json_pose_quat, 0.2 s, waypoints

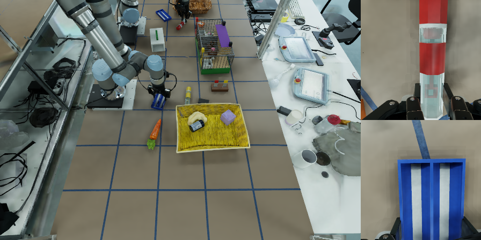R 297 -402 14, 0 0 -100, 97 -26 0, 73. L 458 422 24, 0 0 -100, -87 49 0, 30. Camera 428 -1120 979, 0 50 -87, 100 0 0
{"right": {"position": [0.297, -0.402, 0.014], "rotation": [0.001, 0.792, 0.610, 0.002], "gripper": 0.073}, "left": {"position": [0.458, 0.422, 0.024], "rotation": [0.000, 0.505, -0.863, 0.001], "gripper": 0.030}}

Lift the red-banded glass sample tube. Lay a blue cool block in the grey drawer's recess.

{"right": {"gripper": 0.033}, "left": {"rotation": [0.001, 0.505, -0.863, 0.001], "gripper": 0.000}}
